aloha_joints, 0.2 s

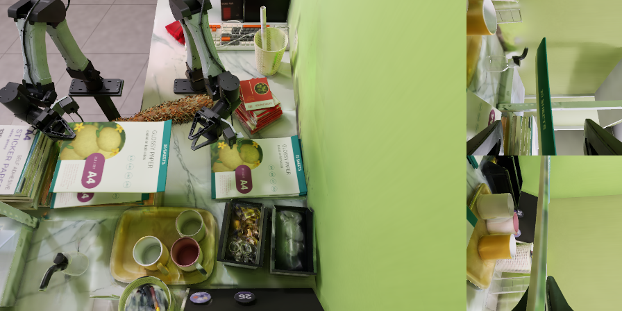R joints -13 89 37 48 -75 -90, 359 -126 221, 47 88 -2, 5 -1 100, 6. L joints 27 86 37 47 64 -87, 383 236 229, 80 -60 -1, 0 -2 100, 58. Camera 828 345 1014, -45 0 -89, 0 100 0
[0.470, 1.493, 0.639, 0.815, 1.114, -1.519, 0.59, -0.230, 1.545, 0.654, 0.842, -1.311, -1.569, 0.06]

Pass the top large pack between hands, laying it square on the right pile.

[0.434, 1.513, 0.605, 0.884, 1.229, -1.568, 0.60, -0.231, 1.523, 0.655, 0.835, -1.312, -1.582, 0.00]
